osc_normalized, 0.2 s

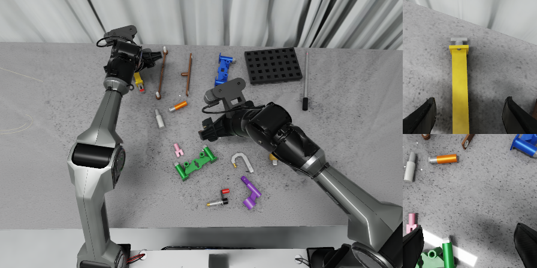R 342 4 136, 45 31 -83, 47 -88 -8, 83. L 578 271 53, 58 19 -79, 33 -94 2, 63. Camera 61 52 740, 37 0 -93, 2 -100 0

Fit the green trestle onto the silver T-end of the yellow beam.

[-0.128, 0.115, -0.066, -0.025, 0.056, 0.060, -0.64, 0.012, 0.009, -0.022, 0.009, 0.001, 0.020, -0.24]
